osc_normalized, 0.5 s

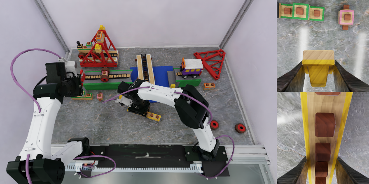R 202 -8 45, -2 -3 -100, 94 -34 -1, 31. L 265 327 200, 63 4 -78, 6 -100 0, 31. Camera -110 4 850, 49 3 -87, 1 -100 -3

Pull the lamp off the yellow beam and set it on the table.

[0.008, 0.005, -0.084, 0.003, 0.005, 0.055, 0.59, 0.006, -0.001, 0.001, -0.010, -0.009, 0.002, 0.61]
